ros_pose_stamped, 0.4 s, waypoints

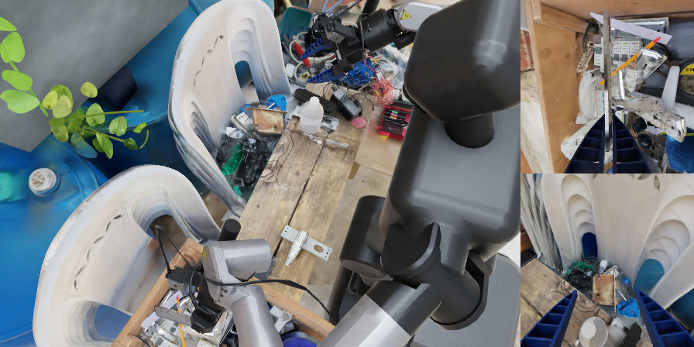R 332 -297 267, 71 46 -53, 53 -85 -2, 72. L 349 404 187, 16 46 -87, -6 -88 -47, 7. Camera 196 433 1295, 14 -36 -92, -94 -35 0
right_pose: {position: {x: 0.3319, y: -0.2972, z: 0.2675}, orientation: {x: -0.842, y: -0.235, z: -0.464, w: 0.143}}
right_gripper: {position: 0.0723}
left_pose: {position: {x: 0.3488, y: 0.4039, z: 0.1870}, orientation: {x: -0.967, y: 0.050, z: -0.071, w: 0.240}}
left_gripper: {position: 0.0070}

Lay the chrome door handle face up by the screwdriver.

right_pose: {position: {x: 0.3271, y: -0.2665, z: 0.2837}, orientation: {x: -0.834, y: -0.252, z: -0.466, w: 0.156}}
right_gripper: {position: 0.0716}
left_pose: {position: {x: 0.3497, y: 0.3992, z: 0.2123}, orientation: {x: -0.966, y: 0.047, z: -0.074, w: 0.242}}
left_gripper: {position: 0.0000}
